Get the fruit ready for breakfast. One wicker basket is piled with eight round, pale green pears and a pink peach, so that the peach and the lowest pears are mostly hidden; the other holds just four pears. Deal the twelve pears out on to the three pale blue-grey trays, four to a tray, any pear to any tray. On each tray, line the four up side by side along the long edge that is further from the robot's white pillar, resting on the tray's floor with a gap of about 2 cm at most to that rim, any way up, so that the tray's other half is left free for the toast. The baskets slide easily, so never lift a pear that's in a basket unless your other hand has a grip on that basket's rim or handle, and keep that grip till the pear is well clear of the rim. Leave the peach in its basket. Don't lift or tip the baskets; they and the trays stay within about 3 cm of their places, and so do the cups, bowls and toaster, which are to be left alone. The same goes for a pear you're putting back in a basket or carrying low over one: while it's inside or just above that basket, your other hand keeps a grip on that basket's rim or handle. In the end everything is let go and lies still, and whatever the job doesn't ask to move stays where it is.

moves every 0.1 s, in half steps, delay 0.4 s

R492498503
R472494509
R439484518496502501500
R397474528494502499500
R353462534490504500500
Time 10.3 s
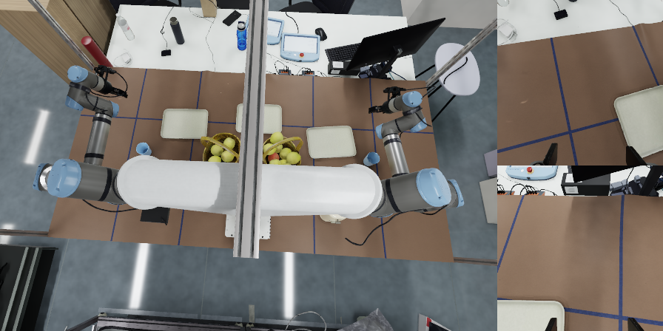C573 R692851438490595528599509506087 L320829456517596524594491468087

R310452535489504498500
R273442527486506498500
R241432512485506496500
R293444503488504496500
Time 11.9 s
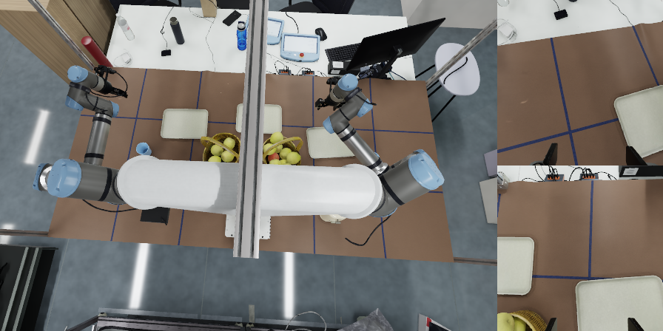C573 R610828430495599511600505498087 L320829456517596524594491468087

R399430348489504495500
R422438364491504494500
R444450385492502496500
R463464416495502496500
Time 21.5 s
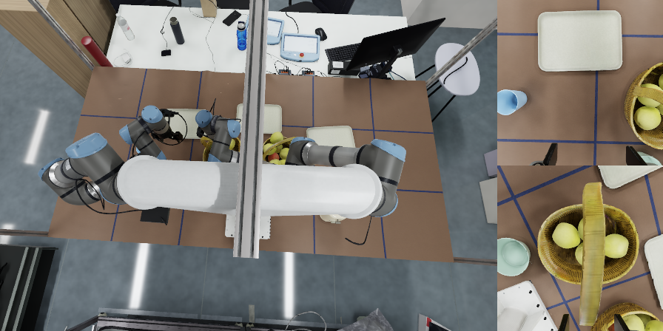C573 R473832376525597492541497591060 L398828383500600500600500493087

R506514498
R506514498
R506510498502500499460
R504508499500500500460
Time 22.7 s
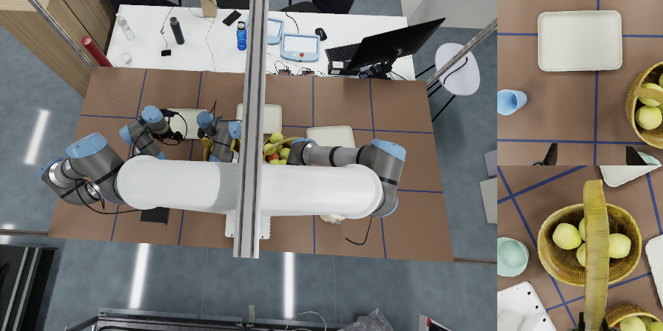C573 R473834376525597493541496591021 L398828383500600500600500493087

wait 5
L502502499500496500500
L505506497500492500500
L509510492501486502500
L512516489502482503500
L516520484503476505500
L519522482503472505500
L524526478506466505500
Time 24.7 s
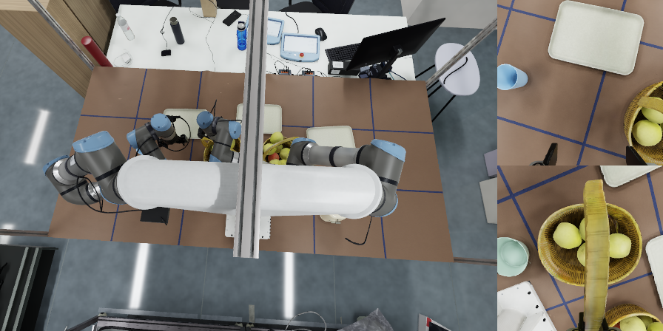C573 R474834376525597492541497591021 L403834379495600503598504520087

L551530455515438494500
L552528452516438491500
L553526451515438490500
L555524450515436487500
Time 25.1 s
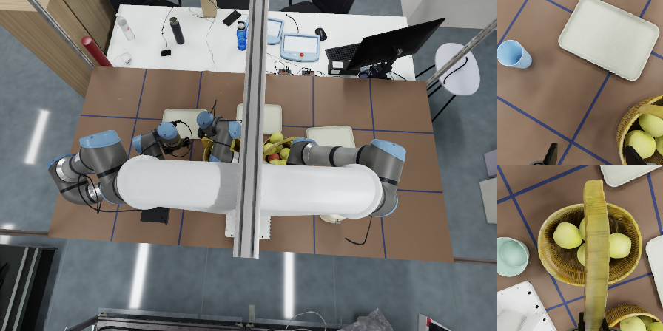C573 R474834376525597492541497591021 L409839374494600508590502544087

L556522447514438485500
L556518447513438484500
L556516447512438482500
L554514448512440482500
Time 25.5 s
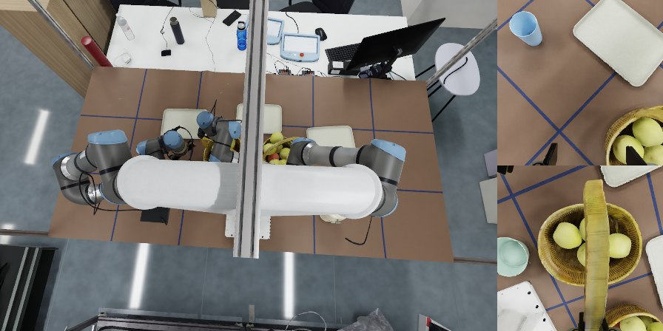C573 R474834376525597492541497591021 L415843368494599512575496566087

L551510447511442480500
L548508450509444482500
L546506451508448480500
L542504456506452481500
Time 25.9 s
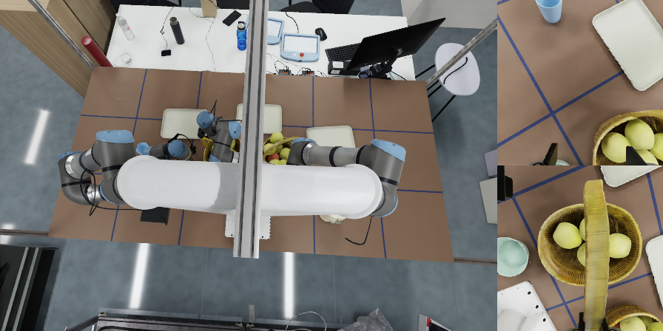C573 R474834376525597492541497591021 L422845362496599517555488583087

L539502458505456482500
L534502462503460483500
L530500467502466486500
L527500472502472486500
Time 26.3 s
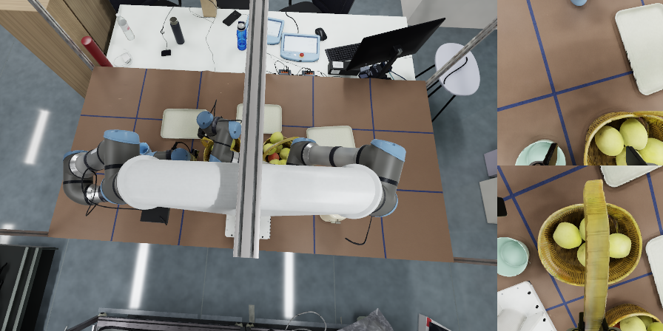C573 R474834376525597492541497591021 L428846356500598520533481593087

L521498478502478489500
L516498484501484492500
L509498489501490494500
L505498494500494497500
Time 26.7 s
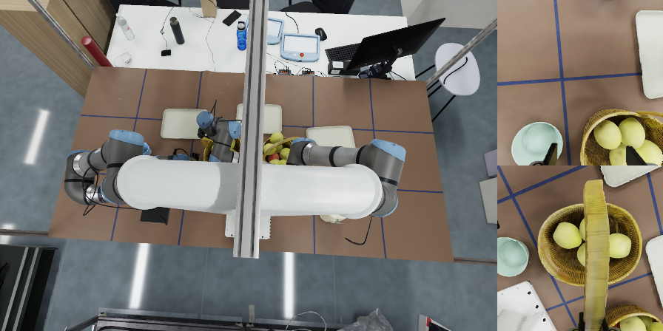C573 R474834376525597492541497591021 L431847352502598522517478596087

L502498496
hold
hold
hold
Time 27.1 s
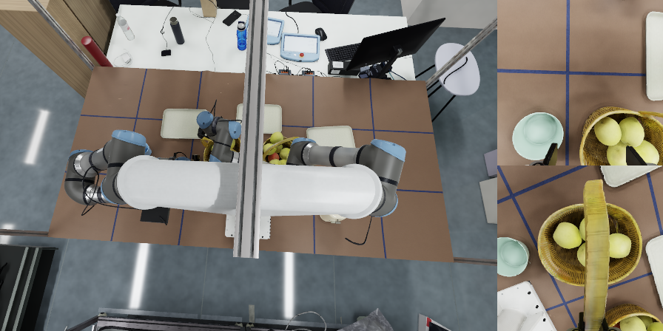C573 R474834376525597492541497591021 L434847349505597523507477597087

hold
hold
hold
L503508505500496497500
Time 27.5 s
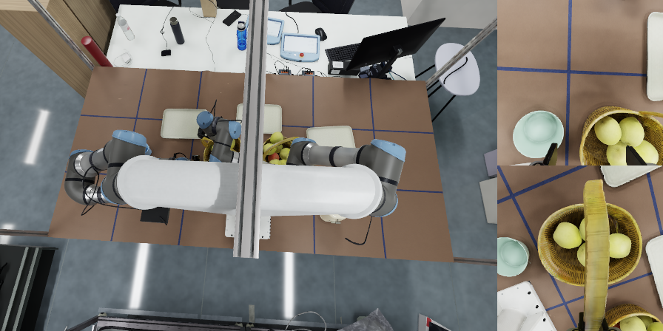C573 R474834376525597492541497591021 L434847349505597523505477597087

L516524516501482492500
L530550533503462483500
L544578552504442475500
L556600570506422467500
L562616586504410461500
L562620596504406456500
L556614598502408454500
L547600592502418457500
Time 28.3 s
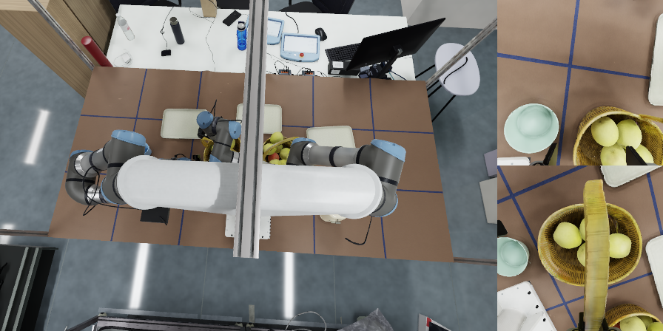C573 R474834376525597492541497591021 L437852352507597525491476597087

L534576574502436467500
L521550551501458477500
L513528532501476487500
L507514517500488493500
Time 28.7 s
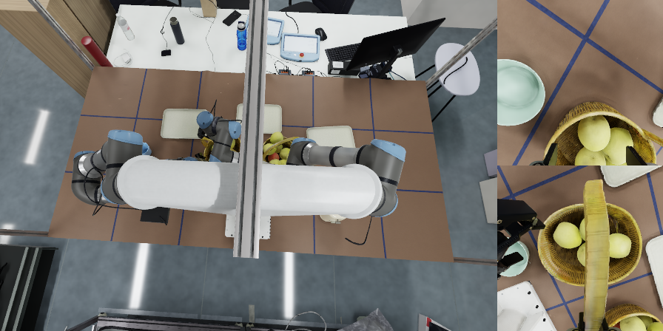C573 R474834376525597492541497591021 L444866362513594531452479585087

L504506509500494497500
L502502506
L502502503
hold
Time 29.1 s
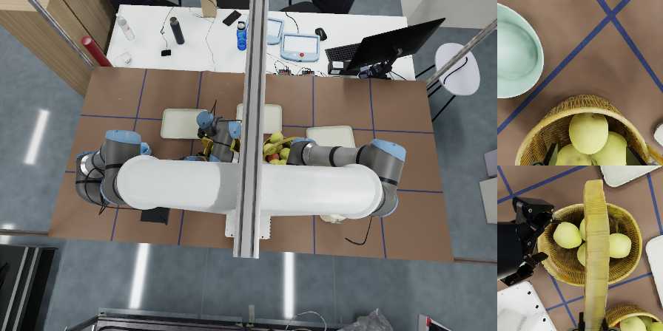C573 R474834376525597492541497591021 L447873369516593534434485573087

hold
hold
hold
hold
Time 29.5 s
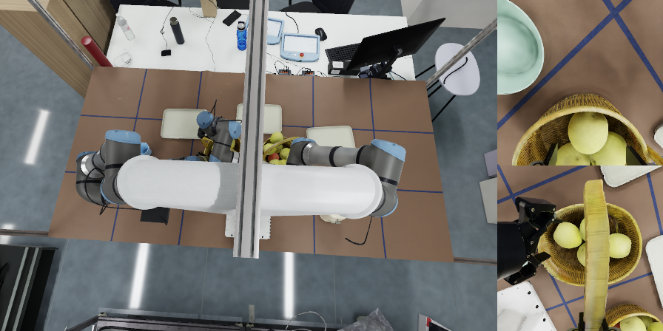C573 R474834376525597492541497591021 L447873370517592534432485572087

hold
L503508508502502499500
L506518513500506497500
L511528519502508496500
L512532521502508496500
L512536521502506499500
L511540519
L511542519
L510544518
